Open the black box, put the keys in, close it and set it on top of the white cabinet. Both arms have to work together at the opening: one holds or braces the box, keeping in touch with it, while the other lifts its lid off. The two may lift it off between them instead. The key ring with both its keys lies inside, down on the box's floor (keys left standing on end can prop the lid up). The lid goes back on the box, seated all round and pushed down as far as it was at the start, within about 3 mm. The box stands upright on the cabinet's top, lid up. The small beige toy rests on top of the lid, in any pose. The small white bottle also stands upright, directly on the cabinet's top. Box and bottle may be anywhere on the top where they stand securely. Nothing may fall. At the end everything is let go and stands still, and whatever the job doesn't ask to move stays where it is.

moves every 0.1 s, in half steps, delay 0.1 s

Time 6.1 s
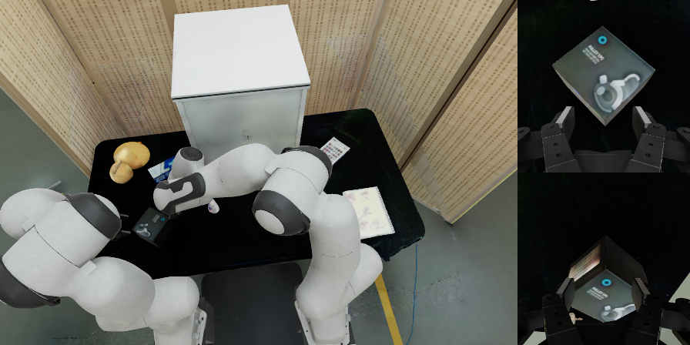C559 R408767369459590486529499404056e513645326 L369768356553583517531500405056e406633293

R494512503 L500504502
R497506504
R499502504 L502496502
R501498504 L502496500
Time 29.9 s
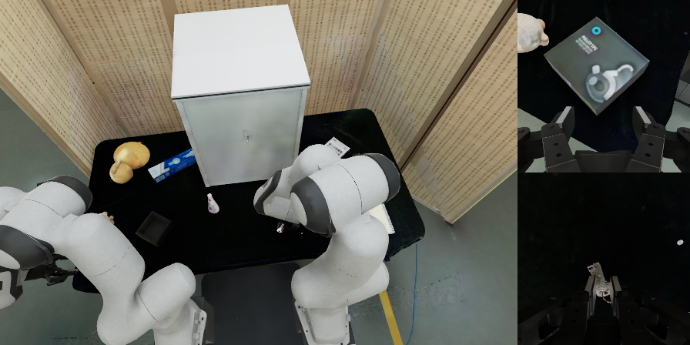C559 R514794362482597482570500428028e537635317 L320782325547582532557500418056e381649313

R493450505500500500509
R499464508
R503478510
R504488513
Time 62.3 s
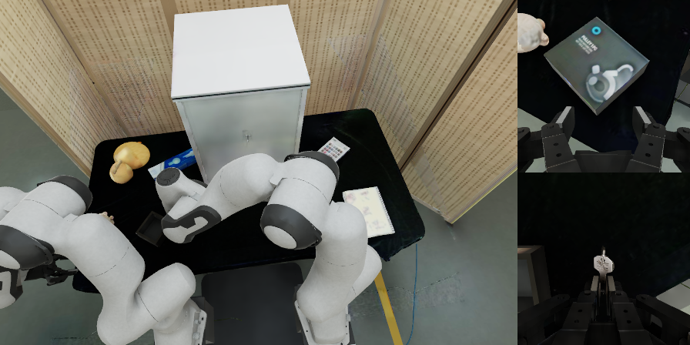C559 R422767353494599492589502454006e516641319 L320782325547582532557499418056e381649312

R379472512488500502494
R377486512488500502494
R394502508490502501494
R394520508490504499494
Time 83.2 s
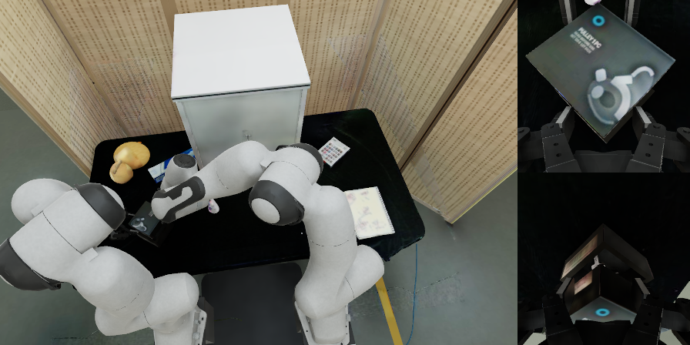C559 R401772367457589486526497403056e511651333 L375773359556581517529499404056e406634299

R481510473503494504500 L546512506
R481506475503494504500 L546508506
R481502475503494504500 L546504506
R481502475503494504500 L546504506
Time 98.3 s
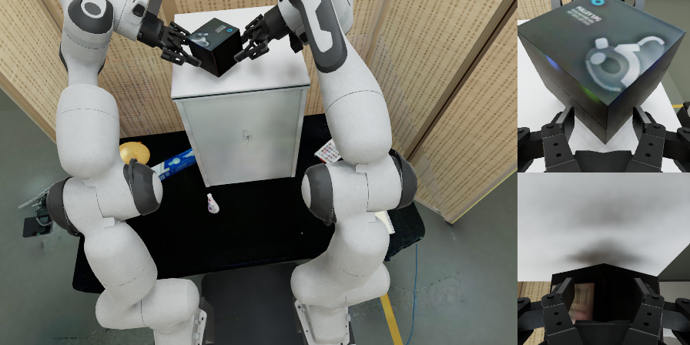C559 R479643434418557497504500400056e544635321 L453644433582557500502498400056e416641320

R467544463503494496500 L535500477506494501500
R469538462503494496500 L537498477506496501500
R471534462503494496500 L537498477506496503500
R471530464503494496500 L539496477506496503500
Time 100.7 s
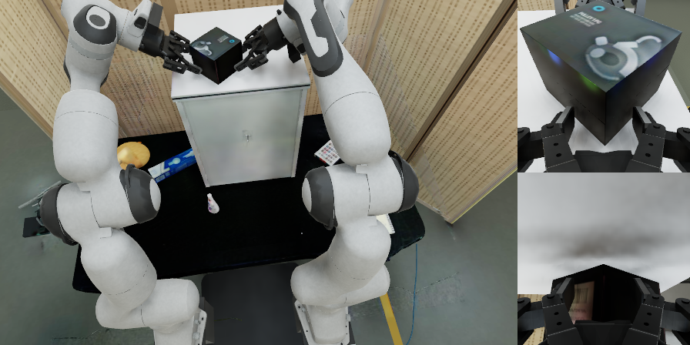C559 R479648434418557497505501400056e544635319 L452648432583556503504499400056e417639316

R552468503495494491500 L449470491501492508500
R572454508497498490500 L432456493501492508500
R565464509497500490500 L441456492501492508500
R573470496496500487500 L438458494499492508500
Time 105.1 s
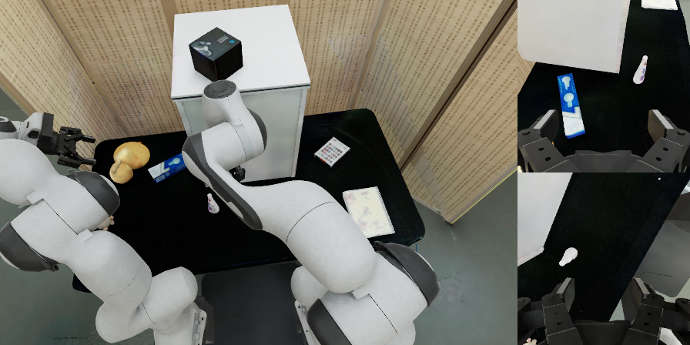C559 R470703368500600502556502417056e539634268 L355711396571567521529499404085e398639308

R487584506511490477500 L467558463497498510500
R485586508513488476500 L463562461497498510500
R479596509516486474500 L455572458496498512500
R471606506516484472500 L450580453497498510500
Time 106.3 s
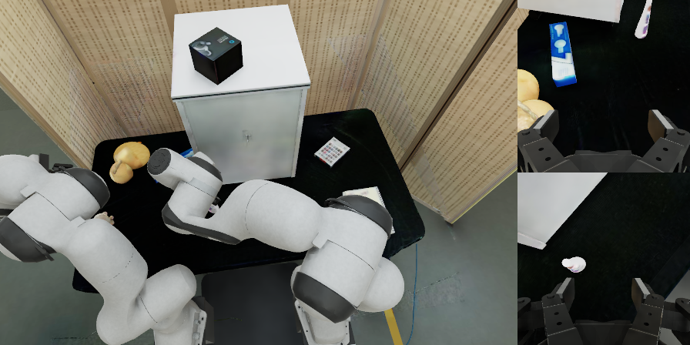C559 R452733368521595524574501432056e530632288 L337742383567570524534499406085e388646315

R483576522516484484500 L461564462497500510500
R476582517514482484500 L455572460497500510500
R470586514514480486500 L453578459497500510500
R474578515510484487500 L458566464497500508500
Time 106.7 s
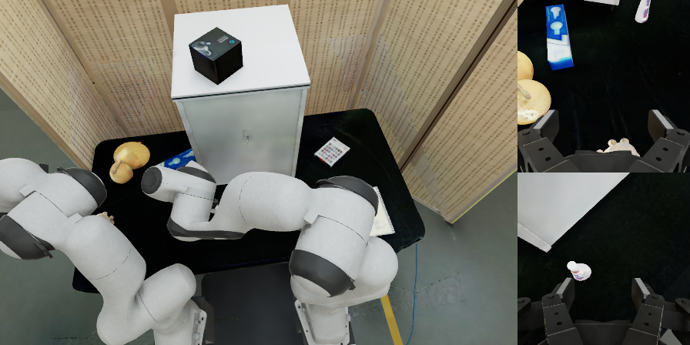C559 R447743371525590536580502440056e528633302 L331754378565572524535499406085e384650317

R476578513510482487500 L458566468497498508500
R478578513512482485500 L453566472497498508500
R478574511516480484500 L451566475499498508500
R487560506512484487500 L460548484499500508500
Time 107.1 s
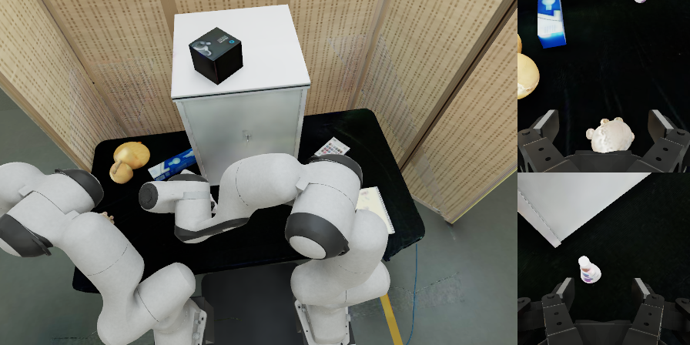C559 R443751372525587543584502446056e526636314 L326763373564573523536498407085e381654319

R491552507512486487500 L463542491501498508500
R496542512514486488500 L466536495501498508500
R498536516516486488500 L470532498501498506500
R498532512516486488500 L472528498501498506500
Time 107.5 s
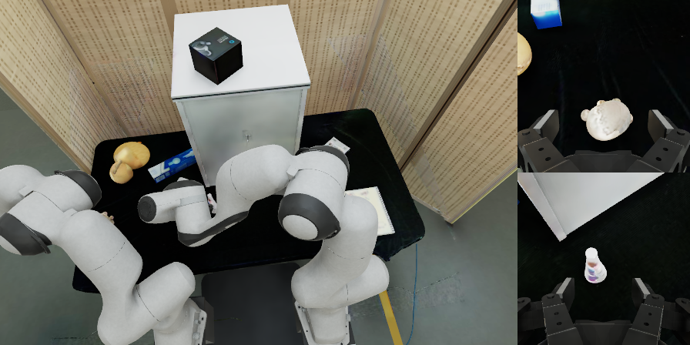C559 R441758373526584548588501452056e523640322 L322771371563574523536497407085e377658321

R501530510513488490500 L474524499501498506500
R501526508513490492500 L476518501503498506500
R503522508511490491500 L479512503503500506500
R505520511511490491500 L483510504503500506500
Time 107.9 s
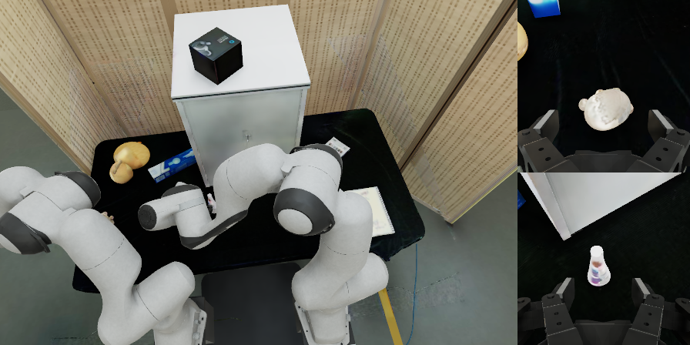C559 R440761374525582552589501455056e521641325 L321775370563575523537498407085e376660322

R505520511513488492500 L485510506503498506500
R504522513515488492500 L485512506501498506500
R507520509513490492500 L487510506501498506500
R507518505511492493500 L489506507
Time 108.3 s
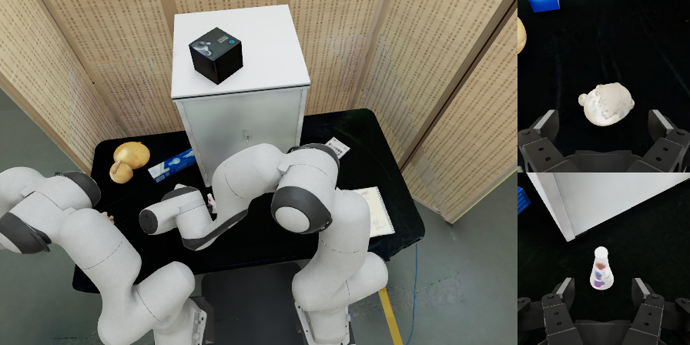C559 R440762375525579556591501458056e520642326 L320777369562575522537497407085e375661323

R509514505509494495500 L489502507
R509510505507494495500 L489498507
R509508505507494495500 L489496507
R509506505507494495500 L491494505
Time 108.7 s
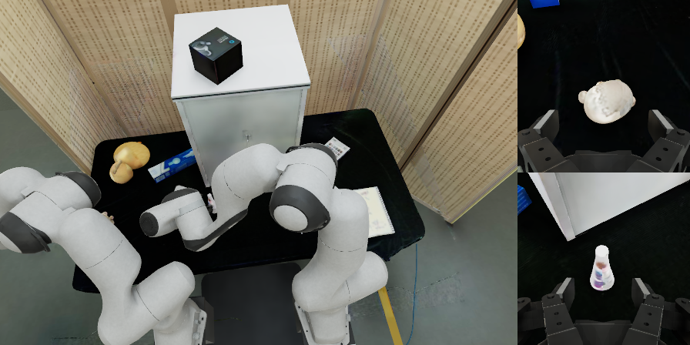C559 R440763375525579556591501458056e520643327 L319778370561576523537498407085e375661323

R509506505507494495500 L496492503
R509506505507494495500 L500492502
R509506505507494495500 L502492500
R509506505507494495500 L504492499
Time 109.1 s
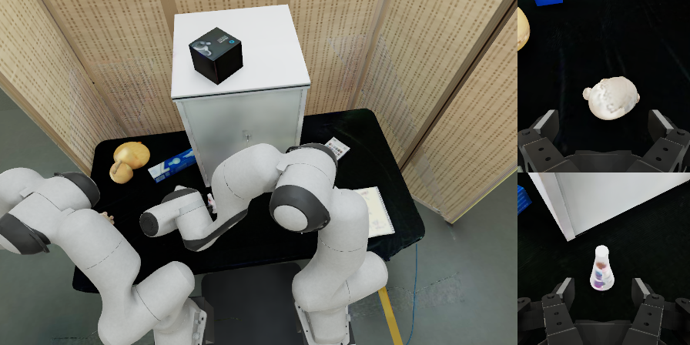C559 R440763375525578557591501459056e519643327 L318778370560576524537499407085e374661323

R510508501507496495500 L504494499
R508510497 L504494497
R507508495 L504494497
R504504497 L504494497
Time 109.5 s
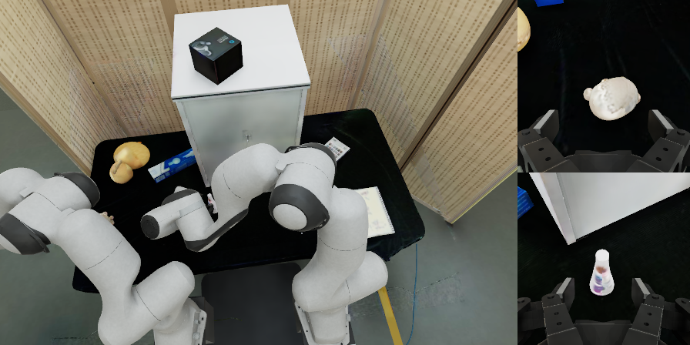C559 R440764376525577559592500461056e519643327 L318778370560576524537499407085e374661323

R504502499 L504494497
R504500499 L504494497
R504500499 L504494497
R504500497 L504496497
R504500497 L505498495
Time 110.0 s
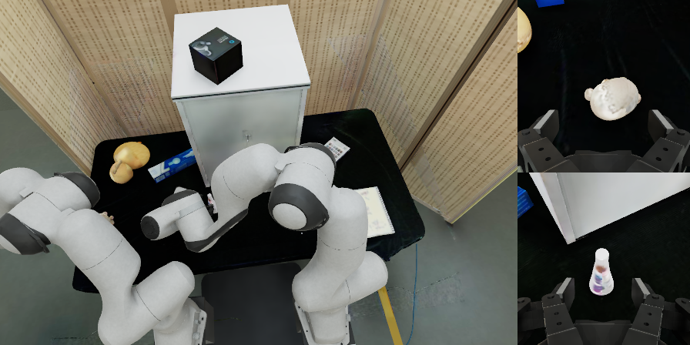C559 R440764376525577559592500461056e519643328 L318777371560576524537500407085e374661322

R504500497 L505500495
R504500497 L505502495
R504500499 L507502495
R504500499 L507502495
L507502495
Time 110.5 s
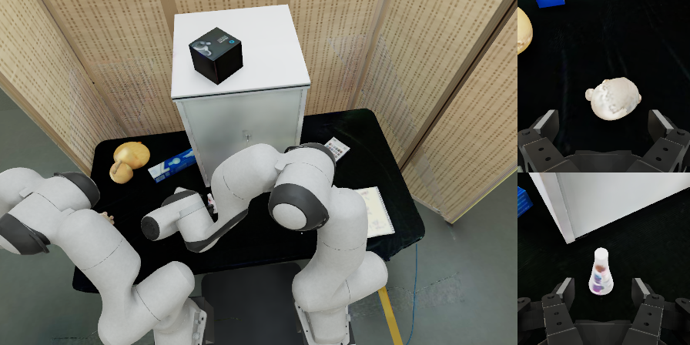C559 R441764375526577559592500460056e519643328 L318777371560576524537500407085e375661322

L505502495
L505502493
R503514508 L524516489
R506528517 L540530487498500498500
R510548530 L558550490
R509560536 L564556492
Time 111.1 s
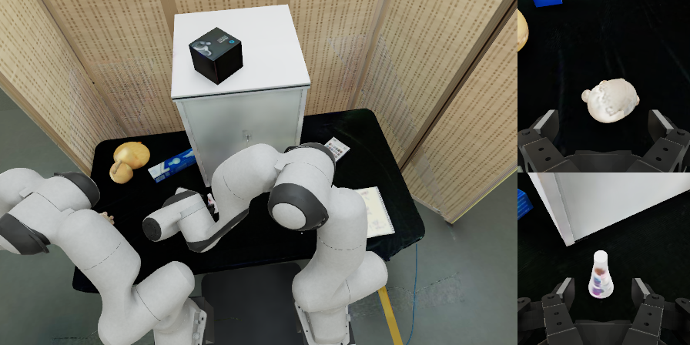C559 R442766378526575561592500461056e518645330 L322781370561576523537499407085e375661323

R504556529 L553546497
R500554526494500503500 L544538504
R493546525493500505500 L535532509
R490538527495500505500 L529528512
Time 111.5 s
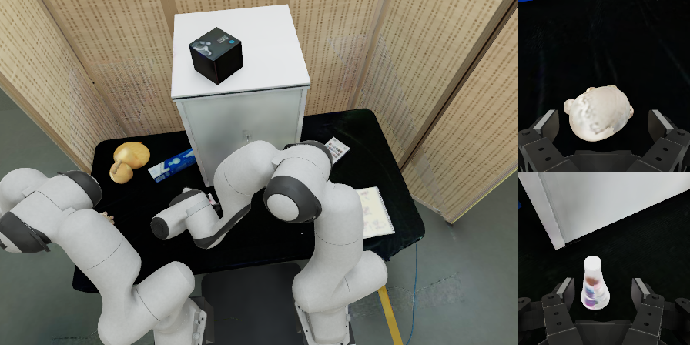C559 R445773382527575561592499460056e517647333 L328787369561576523537498407085e376661323

R487528522495500505500 L523522509
R485524518495500505500 L519520509
R486522516495498505500 L517520506
R486520516497498506500 L515520508
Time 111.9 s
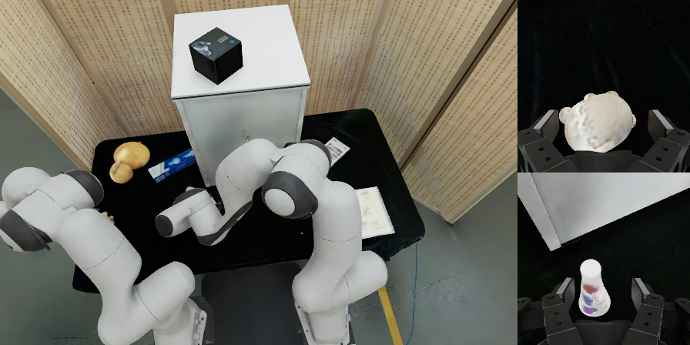C559 R446777384527575560592499460056e517649336 L331790370561576523537498407085e376661324

R484516514497500506500 L511518506
R486516512495500505500 L511518506
R486518514495500505500 L511520508
R486520516495500505500 L513524508
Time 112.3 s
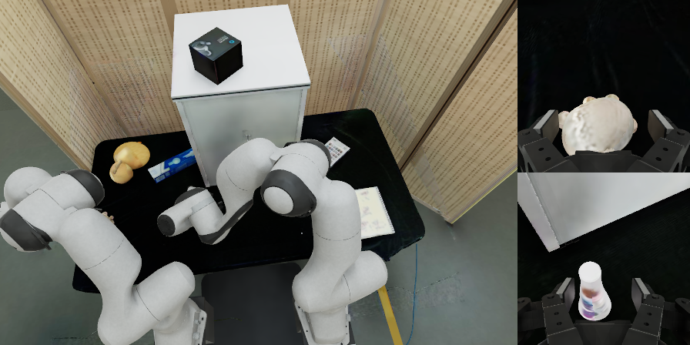C559 R447779386527575561592499460056e517650337 L333791371561576523537499407085e377661324

R486518514496500503500 L511522508
R484514512496500503500 L507520505
R483510508496500503500 L503516504
R481506508497498506460 L502514502500500500460
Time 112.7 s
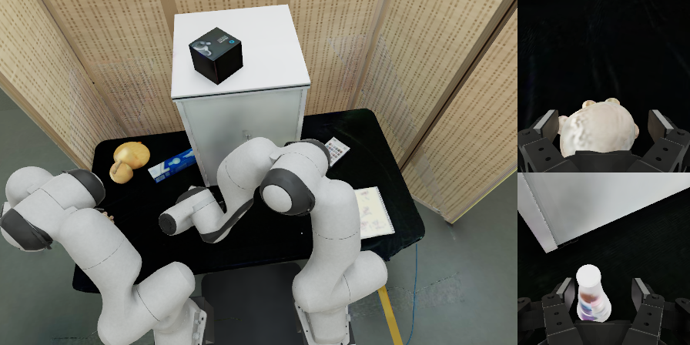C559 R447780387527575560592499460055e517651338 L334792372561576523537499407083e377661325

R483506508497498504460 L502514502500500500460
R483504506497500504460 L500512502500500500460
R485506506496500503462 L500512500500500500460
R485506506496500503473 L500514500500500500460
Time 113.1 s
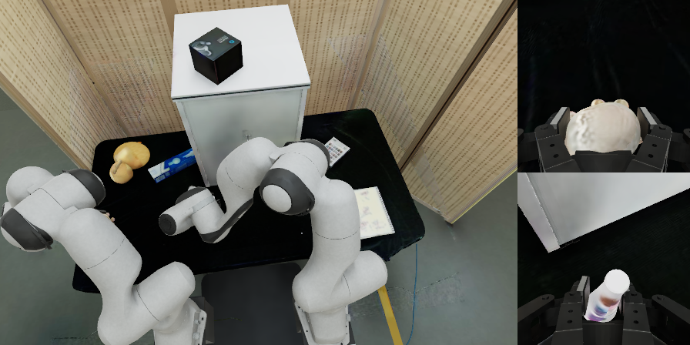C559 R447780387526575561592500461027e517651338 L334792372561576524537499407063e377661325

R487506506496500503473 L500512500498500500460
R487506506496500503473 L500512500498500500460
R487506506 L500512500
R487506506 L500512500
R487506506 L500512500
R487506504 L500512500
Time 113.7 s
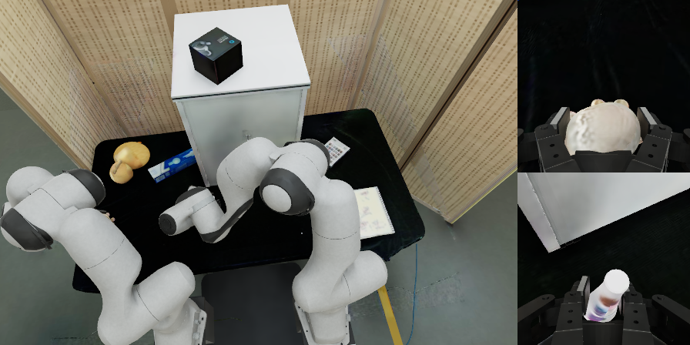C559 R446780387526575561592500461027e516651338 L334792372561576524537499407063e377661325

R490506503 L498512500
R492506501 L498512500
R494506497 L496510499
R497506496 L496508499
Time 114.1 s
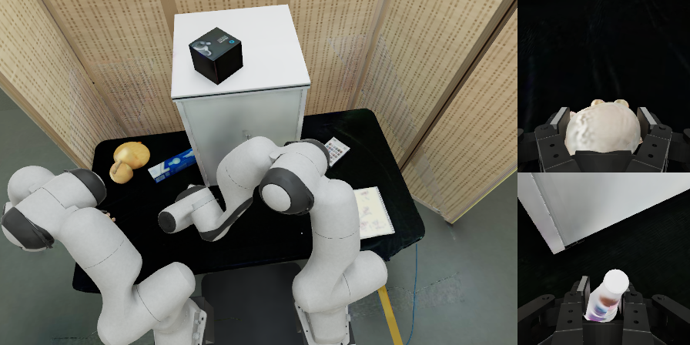C559 R445780388525576560592501460027e516652339 L335793372561576523537499407063e377661325

R499506496 L496508499
R499506496 L496508499
R501506496 L496508499
R501506496 L496508499
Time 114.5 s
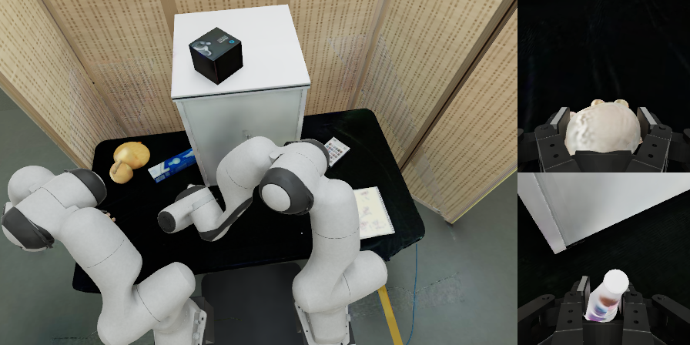C559 R445780388525576560592501461027e516652339 L335793372561576523537499407063e377661326

R501506496 L496508499
R501506496 L496508499
R501506496 L496508499
R501486494 L496488499
R503468494 L498470500
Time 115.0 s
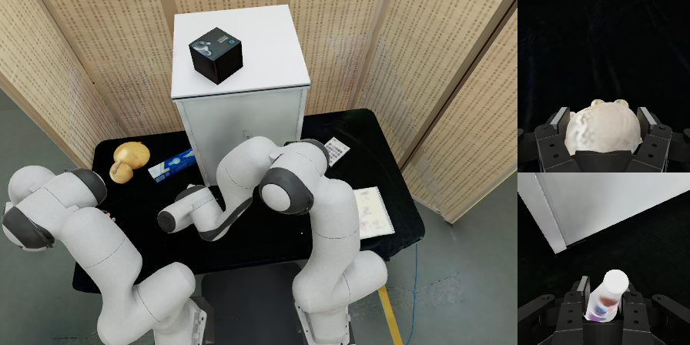C559 R445780388525576560592501461026e517651339 L334793372561576523537499407063e378661326

R516440486498496500490 L509438511500496500490
R533414478498494500490 L521408521
R558380472502492498490 L538372533500492500490
R583356469504490497490 L555346538500490498490
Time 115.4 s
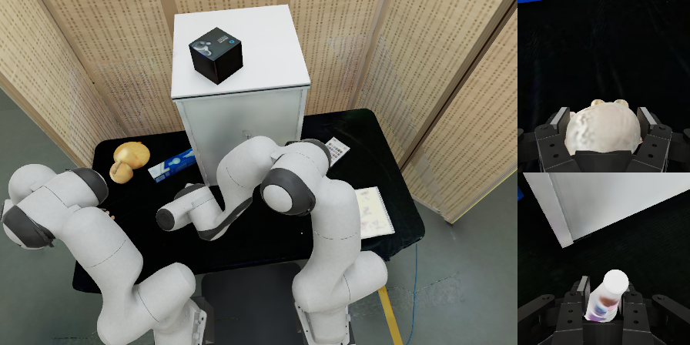C559 R443776386521579557593501464026e519648334 L335787375560576524538499408063e380658324

R586378475509494495490 L552372521500492498490
R598376473511492493490 L559372514500494498490
R607380468511492491490 L561372508498494500490
R614374465509490493490 L567364509496494499490
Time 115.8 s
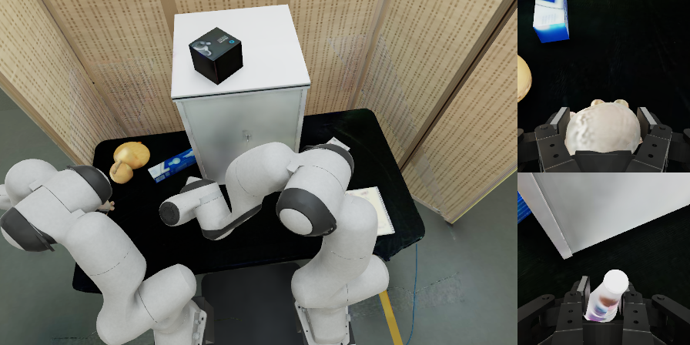C559 R448760382517581557595502469026e526638317 L341771382559575528542501409063e388649319

R602398475513494492490 L554390501494496499490
R608390478517496492490 L558384502496496499490
R612388477515496492490 L560380502496496499490
R617380473511492493490 L566366505494494499490
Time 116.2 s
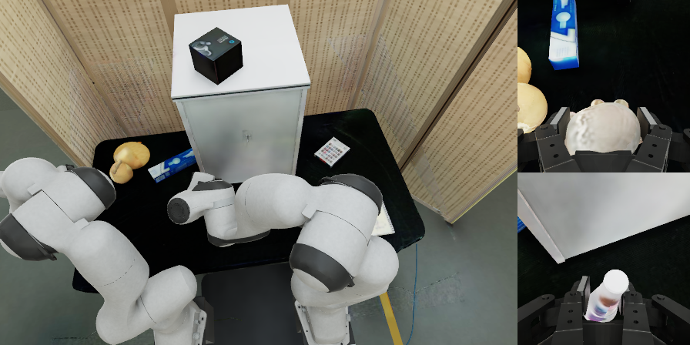C559 R456746379514580558597501475026e532632291 L347756387559575530545501411063e395642312

R617366473513492496490 L572354508494494501490
R596398477513494496490 L559386496496496501490
R595400470512494498490 L561386496496496501490
R597404469508494497490 L563386494496496501490
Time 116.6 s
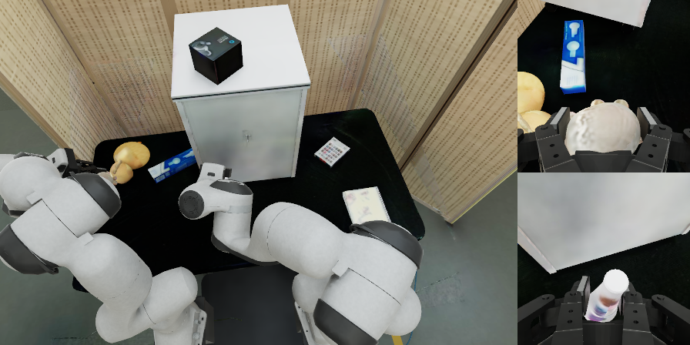C559 R466729378511578562598501481026e542634271 L354739393558575532548501412063e401637304

R603394467504492499490 L569374499494494501490
R611380469504492499490 L574362502494494503490
R611374467504490499490 L576356502496492503490
R610374464504490499490 L575354498496492503490
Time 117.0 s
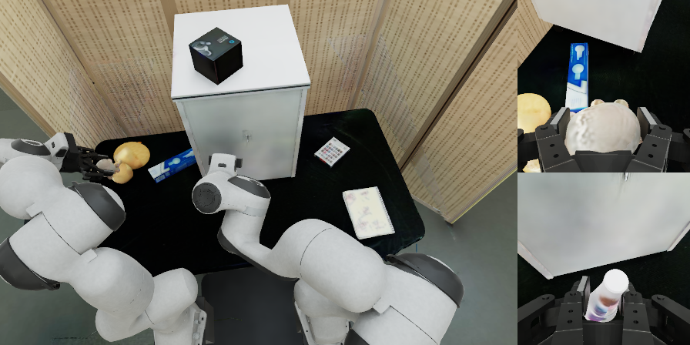C559 R477709377506577563599501489026e557639258 L364719398557574535552500415063e408633295

R608378464502488498490 L573356496496492503490
R604384466502488500490 L571358495493492505490
R597386467500486500490 L569360497493492505490
R591384472500486500490e589568455 L567360499493492505490
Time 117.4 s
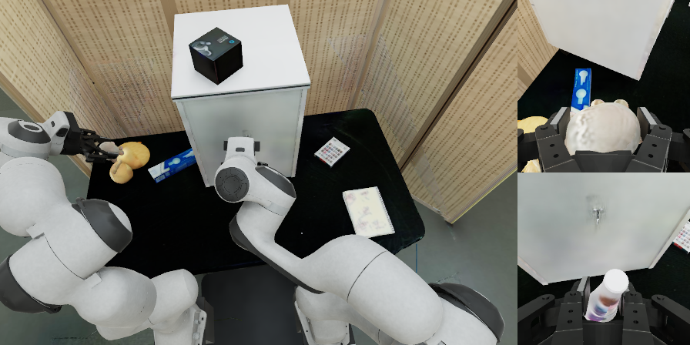C559 R488692376502576565600500497026e570646251 L374702401557573538555500417063e413631287

R584382475498486500490 L567360499493490507490
R579382480498484502490 L567362497493490507490
R575384486498482500490 L567364495493490507490
R572384491498482500490 L570366493493490507490
